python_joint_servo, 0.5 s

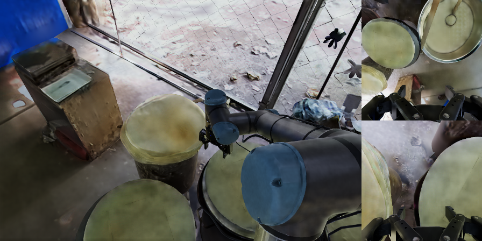R joints 63 -70 108 -122 -95 -135, 522 -385 52, -13 -4 -99, -94 -32 14, 88. L joints 71 -125 111 -104 -81 -16, 386 294 426, 49 0 -87, 1 100 1, 88. Camera 160 58 895, 54 -38 -75, -58 -82 0
right.servo_j([1.103, -1.222, 1.877, -2.131, -1.666, -2.362])
right.gripper.move(0.088)
left.servo_j([1.246, -2.186, 1.933, -1.811, -1.408, -0.277])
left.gripper.move(0.088)

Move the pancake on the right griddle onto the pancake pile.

right.servo_j([1.109, -1.213, 1.878, -2.140, -1.665, -2.347])
right.gripper.move(0.052)
